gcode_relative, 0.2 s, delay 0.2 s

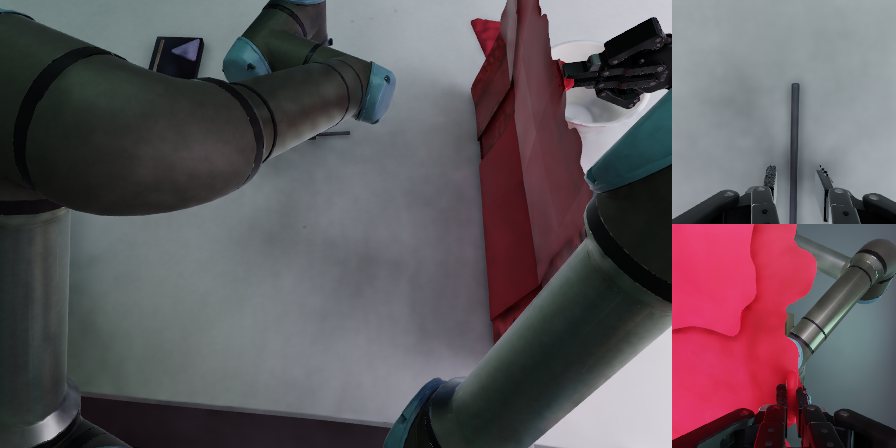R 515 -243 345, -8 98 -17, -3 17 98, 9. L 653 109 29, 0 0 -100, 99 15 0, 34. Camera 0 -6 867, 48 5 -88, 9 -100 0

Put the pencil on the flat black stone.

T1 G91 G1 X0.0 Y0.0 Z0.0 A0.0 B0.0 C0.0 S0.0
T2 G91 G1 X0.4 Y0.0 Z-1.9 A0.0 B0.0 C0.0 S34.0
